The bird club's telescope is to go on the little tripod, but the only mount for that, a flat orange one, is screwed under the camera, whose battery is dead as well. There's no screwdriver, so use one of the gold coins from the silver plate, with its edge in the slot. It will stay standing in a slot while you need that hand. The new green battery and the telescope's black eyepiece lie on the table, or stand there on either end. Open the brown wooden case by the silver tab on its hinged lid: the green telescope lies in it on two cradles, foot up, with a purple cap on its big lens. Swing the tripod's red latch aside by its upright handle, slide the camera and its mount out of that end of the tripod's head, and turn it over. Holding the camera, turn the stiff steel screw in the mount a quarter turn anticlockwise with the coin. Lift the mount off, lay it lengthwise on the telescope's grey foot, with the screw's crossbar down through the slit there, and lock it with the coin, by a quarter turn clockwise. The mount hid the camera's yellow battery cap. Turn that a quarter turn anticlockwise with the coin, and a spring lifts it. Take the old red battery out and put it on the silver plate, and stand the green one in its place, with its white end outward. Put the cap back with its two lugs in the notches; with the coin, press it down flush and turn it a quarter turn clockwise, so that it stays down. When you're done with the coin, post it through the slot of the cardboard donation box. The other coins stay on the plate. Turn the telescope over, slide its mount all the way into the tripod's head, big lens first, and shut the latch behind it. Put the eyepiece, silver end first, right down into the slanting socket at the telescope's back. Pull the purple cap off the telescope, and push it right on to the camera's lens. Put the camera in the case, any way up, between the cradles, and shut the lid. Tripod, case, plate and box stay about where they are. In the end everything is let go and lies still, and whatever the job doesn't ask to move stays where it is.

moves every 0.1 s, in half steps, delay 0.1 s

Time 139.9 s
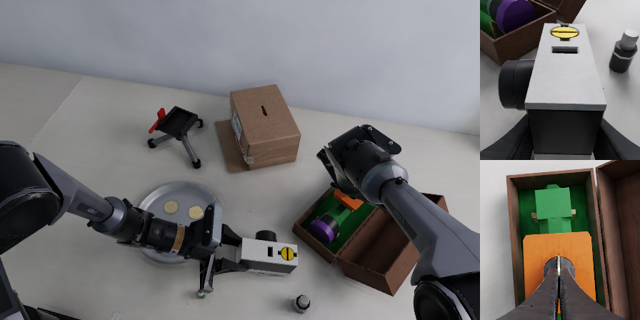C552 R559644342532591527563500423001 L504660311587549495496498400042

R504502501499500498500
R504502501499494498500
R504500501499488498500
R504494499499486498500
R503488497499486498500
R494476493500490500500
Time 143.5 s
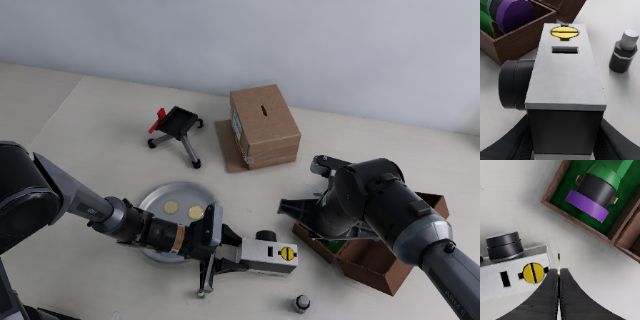C552 R533636312492598517596512475001 L504660311587549495496498400042

R471524468494482508500
R474524474496482507500
R476522480498486507500
R479518485498488507500
R485514490499492504500
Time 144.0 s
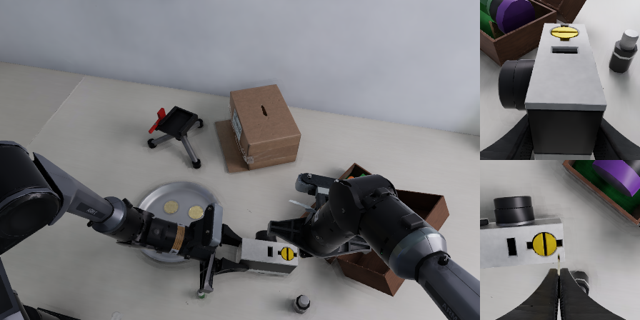C552 R528640305486598511598515487001 L504660311587549495496498400042

R486512493499494504500
R488514493499494504500
R487514491499494504500
R487516491499492504500
R490514494
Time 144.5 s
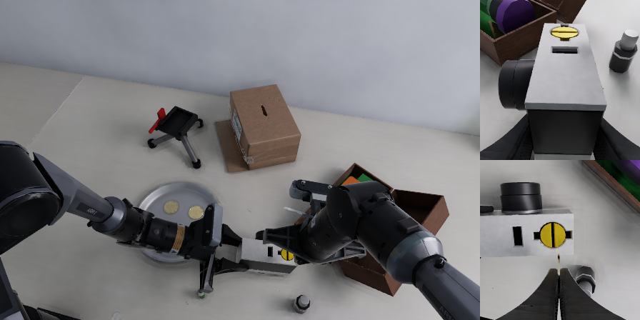C552 R526641303483598508598518492001 L504660311587549495496498400042

R493510498
R494508500
R496506501
R496506501
R498506501
R498506501
R498506501
R498506501
R498506501
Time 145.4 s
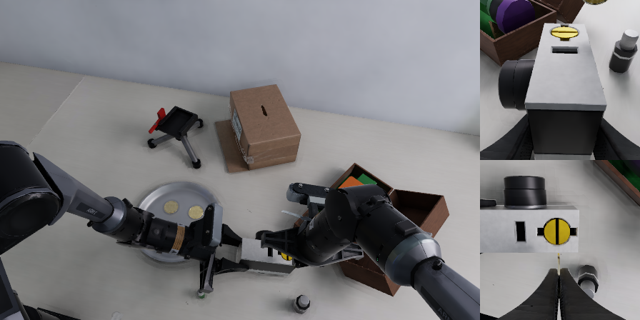C552 R525642302482598508598519494001 L504660311587549495496498400042

R499506502
R499504502
hold
hold
hold
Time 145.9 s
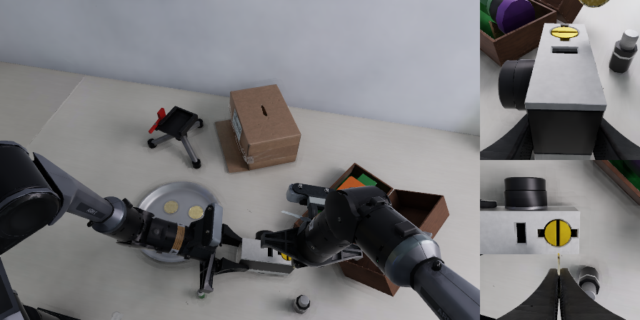C552 R525642302481598509598519494001 L504660311587549495496498400042

R501504504
R503504510500502500500
R503506520
R500506525
R501504527
R501502527
R502502524
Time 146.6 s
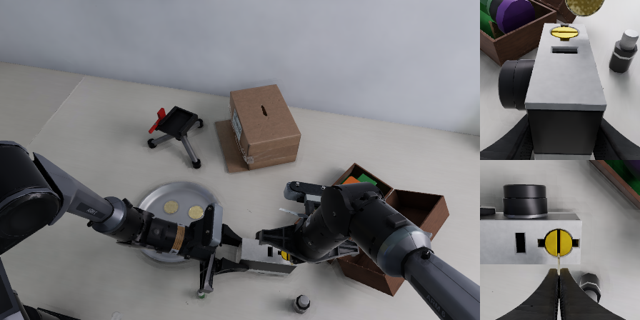C552 R524644305482598508598519494001 L504660311587549495496498400042

R502504522
R501506518
R497506513
R499504511
R498504509
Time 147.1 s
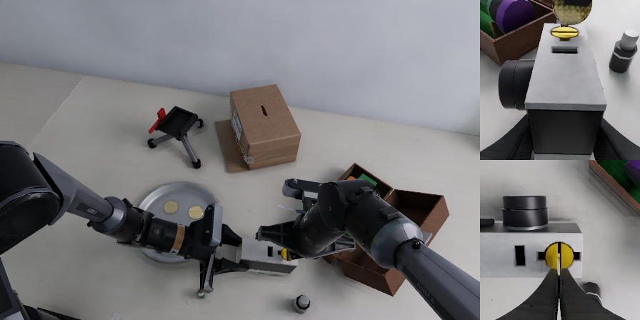C552 R524646307482598508598519494001 L504660311587549495496498400042

R500502506
R499500504
R501500504
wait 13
R502502499
R502504501
R502506501
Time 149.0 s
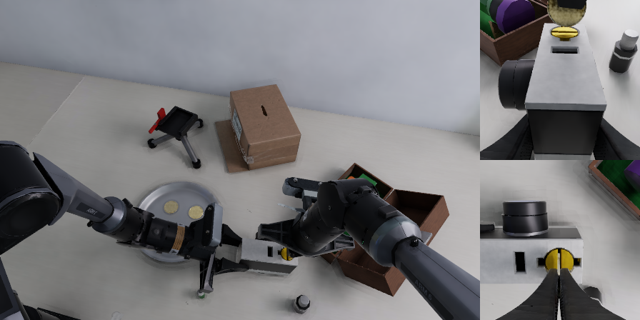C552 R524646308481598509598519493001 L504660311587549495496498400042

R502508501
R499510498
R497512497
R497514495
R496516493
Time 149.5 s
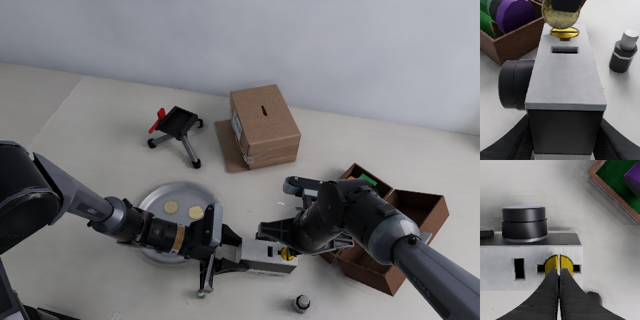C552 R524647309481598510598520493001 L504660311587549495496498400042

R495518491
R495520491
R495522491
R496526493
R500500500500500500500
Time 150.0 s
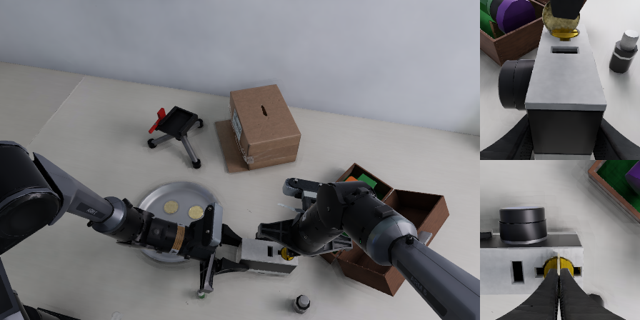C552 R524649309481598510598520492001 L504660311587549495496498400042

R500500500
R499504498
R497504497
R497504497
R497504495
R496506493500496500500
R497508490500492500500
R498508492504478499500
R500508494506468498500
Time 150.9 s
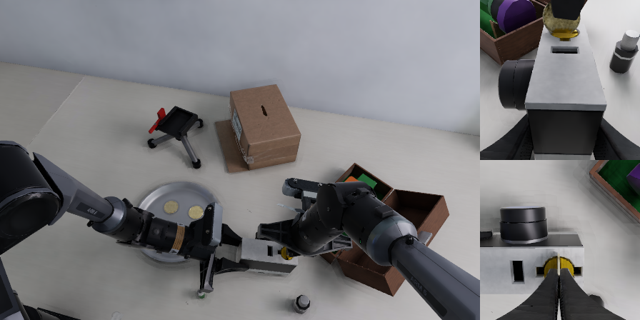C552 R524649309480598510598520495001 L504660311587549495496498400042

R502508493508458498500
R500508494508454498500
R500506494510450499500
R501506496510450499500
R500508494510450497500
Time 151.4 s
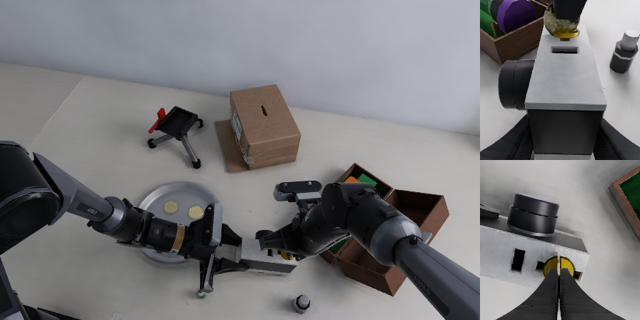C552 R524649309477597509595520523001 L504660311587549495496498400042

R500506494510448497500
R500506494508448498500
R500508494508448498500
R500508494506450498500
R500506494506448498500
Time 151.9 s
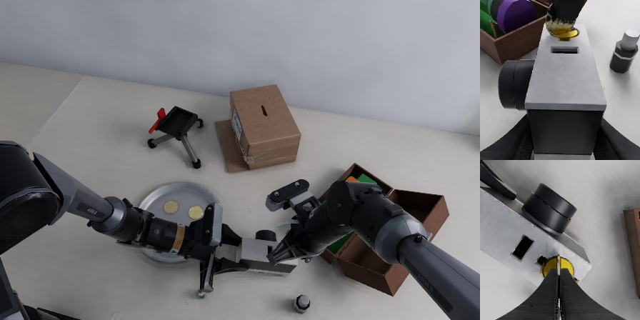C552 R525649308474596509581517556001 L504660311587549495496498400042

R500506494508448498500
R500506494508448498500
R500506494508448498500
R501506496508448498500
R501506496506448498500
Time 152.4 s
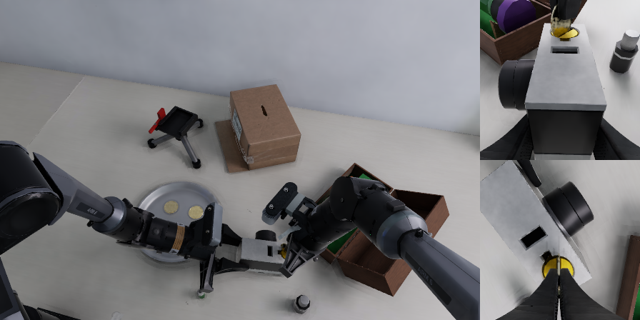C552 R525649308472596506557512581001 L504660311587549495496498400042

R501506496506450498500
R501506496508450498500
R501506496508448498500
R501506496508450498500
R501506496508452498500
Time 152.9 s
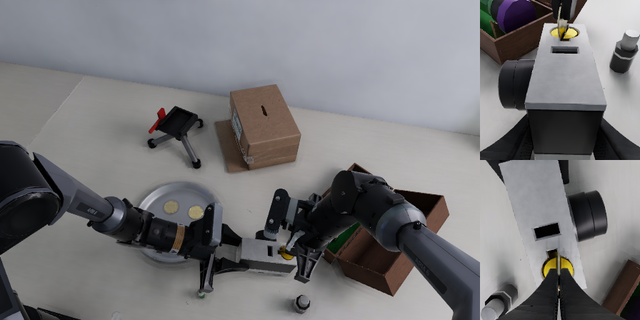C552 R526649308471596502526506597001 L504660311587549495496498400042

R501506496506462498500
R503504495504472499500
R503504495499484498500
R503504495498492499500
R503502495
